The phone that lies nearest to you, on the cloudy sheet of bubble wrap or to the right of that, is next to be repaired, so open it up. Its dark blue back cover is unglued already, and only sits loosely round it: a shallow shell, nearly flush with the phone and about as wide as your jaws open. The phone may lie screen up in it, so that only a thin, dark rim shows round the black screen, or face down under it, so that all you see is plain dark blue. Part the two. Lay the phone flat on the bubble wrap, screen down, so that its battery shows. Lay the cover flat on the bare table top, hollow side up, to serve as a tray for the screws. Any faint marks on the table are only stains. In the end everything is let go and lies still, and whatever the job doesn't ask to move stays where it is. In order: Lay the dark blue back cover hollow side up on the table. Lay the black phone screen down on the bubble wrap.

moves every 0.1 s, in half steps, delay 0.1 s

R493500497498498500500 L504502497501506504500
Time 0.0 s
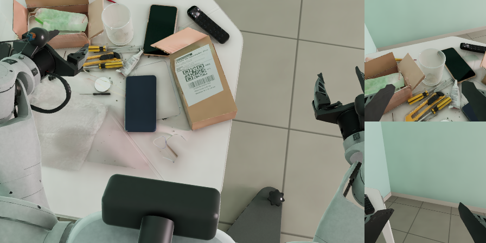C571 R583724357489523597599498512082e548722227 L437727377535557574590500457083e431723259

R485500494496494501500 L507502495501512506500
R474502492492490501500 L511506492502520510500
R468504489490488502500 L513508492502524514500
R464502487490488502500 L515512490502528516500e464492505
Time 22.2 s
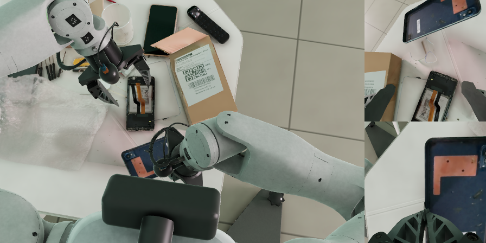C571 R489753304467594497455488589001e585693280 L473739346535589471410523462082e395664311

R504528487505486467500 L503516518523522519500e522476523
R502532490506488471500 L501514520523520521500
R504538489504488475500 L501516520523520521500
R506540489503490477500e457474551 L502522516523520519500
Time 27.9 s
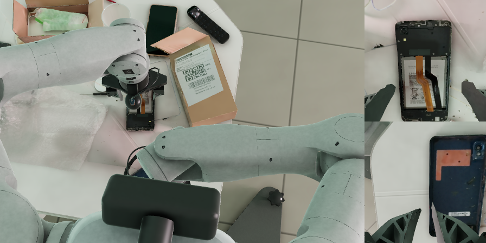C571 R493763301500600500442500581019e571683300 L472769356500600500400500496082e410668320

R513466504e514460512 L504514497
R513468504e512458512 L501512496
R513474506 L503510495
R510482502 L504508497
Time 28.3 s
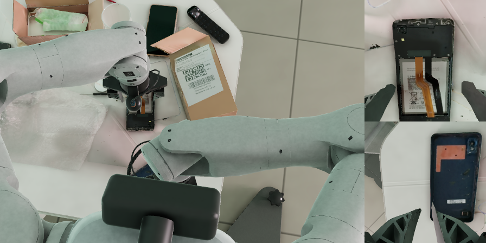C571 R496757301500600500442500581019e574677301 L472771356500600500400500496082e411669320

R508484501 L504506497
R506486501 L502506498
R504486501e503474508 L504506497
R504486501e502470510 L504506497
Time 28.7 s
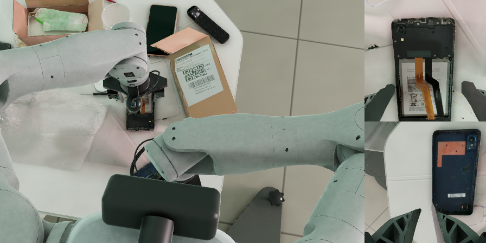C571 R497754301500600499442500582019e575674301 L472772356500600500400500496082e411670320

R507488505 L504504497
R504492501 L502504498
R502496500 L504504497
L503502495
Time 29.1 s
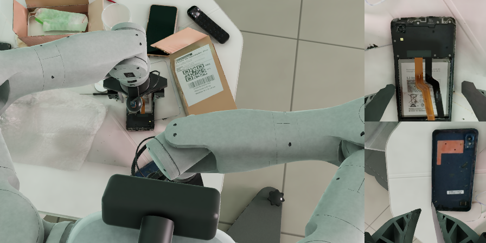C571 R498753302500600500442500581019e576671302 L472772357500600500400500496082e412670320

L503502495
L504502497
hold
hold
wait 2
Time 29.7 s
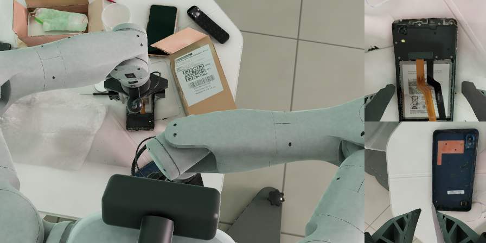C571 R498753302500600500442500581019e576671302 L472773356500600500400500496082e412670320

L500504500
L502510500
L502508500
L502506500
L500506500
L500508500
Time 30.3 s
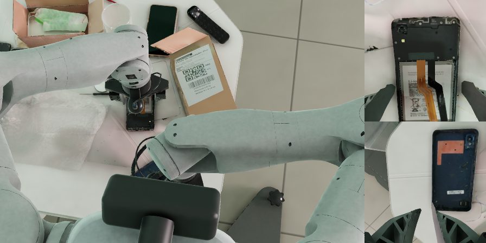C571 R498753302500600500442500581019e576671302 L473774356500600500400500496082e413671320

L500506500
L500502500500502500476
L500500500500502500476
L500500500500500500486
